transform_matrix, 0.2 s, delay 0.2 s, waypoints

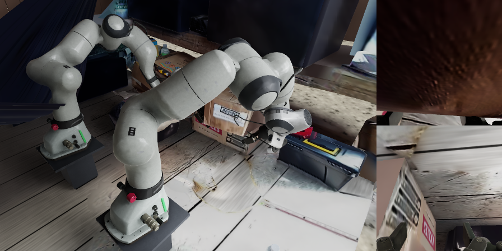R 623 -316 187, 6 71 -71, -100 8 0, 74. L 601 -102 199, 9 -68 -73, -99 -15 1, 74. Camera -296 -744 921, 61 56 -56, 68 -74 0
right matrix: -0.062 -0.996 0.057 0.623 -0.703 0.084 0.706 -0.316 -0.708 0.004 -0.706 0.187; gripper: 0.074
left matrix: 0.117 -0.989 0.091 0.601 -0.717 -0.148 -0.681 -0.102 0.687 0.014 -0.727 0.199; gripper: 0.074

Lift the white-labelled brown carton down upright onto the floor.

right matrix: -0.025 -0.998 0.051 0.621 -0.683 0.054 0.728 -0.289 -0.730 -0.017 -0.683 0.203; gripper: 0.088
left matrix: 0.062 -0.993 0.099 0.597 -0.715 -0.113 -0.690 -0.131 0.697 -0.028 -0.717 0.213; gripper: 0.088
